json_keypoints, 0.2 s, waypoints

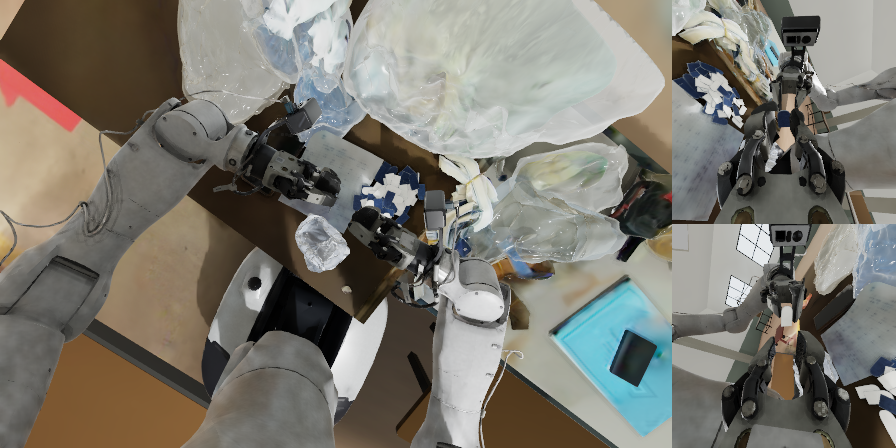R 341 29 180, 9 100 -1, 52 -5 -85, 28. L 364 87 189, -2 -100 -8, -51 -5 86, 16. Camera 369 78 728, -8 -3 -100, 42 -91 0
{"right": {"points": [330.2, -90.6, 180.6, 328.4, 30.2, 200.1, 353.2, 27.7, 159.1]}, "left": {"points": [366.6, 206.5, 198.0, 354.9, 85.9, 204.1, 373.3, 87.8, 173.5]}}

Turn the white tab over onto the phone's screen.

{"right": {"points": [335.8, -115.9, 197.0, 330.5, 6.2, 190.7, 357.6, -3.9, 152.8]}, "left": {"points": [381.2, 237.9, 218.0, 362.4, 120.3, 195.9, 382.2, 126.9, 169.5]}}
